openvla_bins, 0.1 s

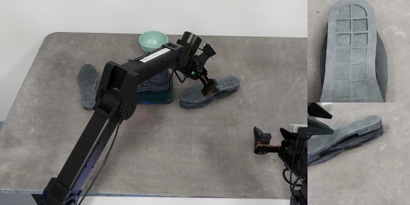R 330 82 889, -25 -50 83, 94 7 32, 88. L 198 -72 1088, 65 32 68, 33 69 -64, 86. Camera 822, 0 -68 -73

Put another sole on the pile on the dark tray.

128 128 128 128 128 128 255 131 130 131 128 128 127 254
